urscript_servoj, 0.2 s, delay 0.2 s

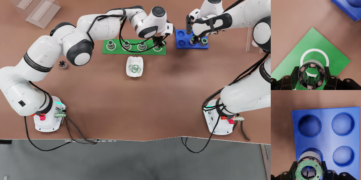R joints 1 13 13 -138 -8 149 -67, 479 -401 70, 0 -1 -100, 100 -1 0, 47. L joints -51 59 -11 -63 14 129 -14, 449 -148 51, 10 -11 -99, -75 -66 0, 46. Camera -238 3 1142, 31 -1 -95, 2 -100 1
servoj([0.0160, 0.2224, 0.2314, -2.4027, -0.1378, 2.6059, -1.1721]) # right
rq_move(115) # right
servoj([-0.8947, 1.0334, -0.1941, -1.1028, 0.2364, 2.2534, -0.2521]) # left
rq_move(118) # left

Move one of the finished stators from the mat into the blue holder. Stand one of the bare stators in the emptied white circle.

servoj([0.0051, 0.2106, 0.2374, -2.4152, -0.1228, 2.6091, -1.1941]) # right
rq_move(234) # right
servoj([-0.8947, 1.0736, -0.1966, -1.0571, 0.2373, 2.2744, -0.2432]) # left
rq_move(238) # left
